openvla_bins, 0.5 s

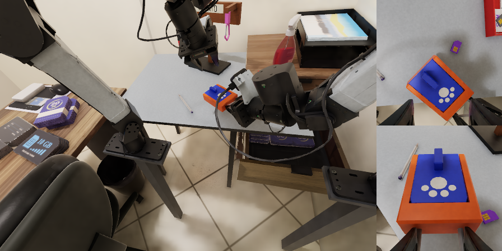R 139 -65 521, -39 -21 90, 79 -59 20, 40. L 59 -182 503, 44 39 81, 89 -13 -43, 48. Camera 438, -14 -67 -73

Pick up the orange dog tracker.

173 132 112 108 106 101 0 139 128 118 148 162 144 72
